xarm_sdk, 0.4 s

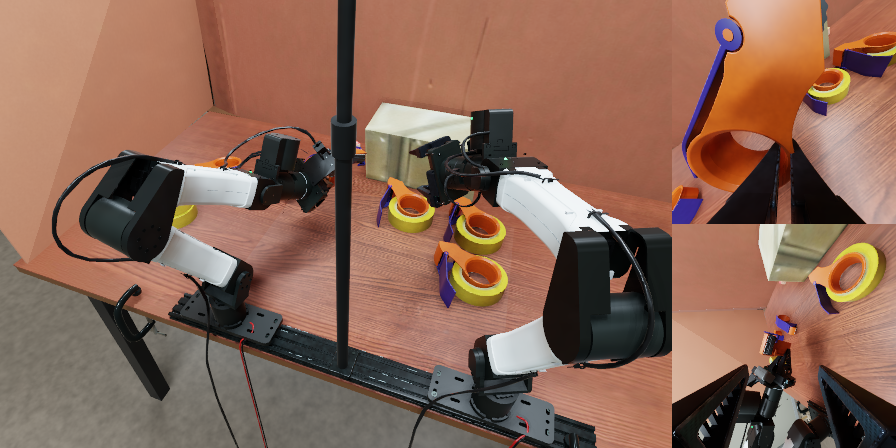R 294 -34 264, 51 72 -47, -26 -39 -88, 69. L 318 169 162, 83 -30 -47, -50 -76 -40, 9. Camera -396 -123 733, 70 26 -67, 35 -94 0
right.set_servo_cartesian([293.6, -34.1, 263.6, -118.0, -0.9, -34.8])
right.set_gripper_position(588)
left.set_servo_cartesian([317.5, 168.8, 161.7, -139.7, -51.5, -66.9])
left.set_gripper_position(75)

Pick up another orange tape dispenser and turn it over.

right.set_servo_cartesian([264.6, 6.7, 327.4, -101.0, 4.6, -30.8])
right.set_gripper_position(591)
left.set_servo_cartesian([288.8, 88.3, 231.5, -120.3, -75.9, -93.9])
left.set_gripper_position(0)
